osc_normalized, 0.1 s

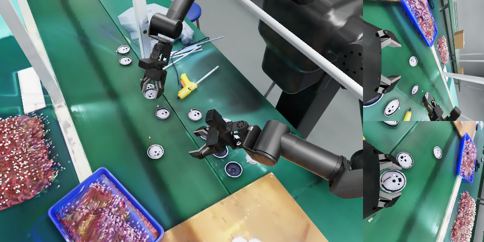R 382 -338 49, 50 29 -82, 51 -86 0, 66. L 366 17 114, 62 -53 -58, -65 -76 0, 81. Camera 644 456 963, -27 -52 -81, -88 48 -1

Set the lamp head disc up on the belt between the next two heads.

[0.002, -0.005, -0.044, 0.000, 0.000, 0.000, -0.05, 0.000, 0.000, 0.000, 0.000, 0.000, 0.000, -0.53]
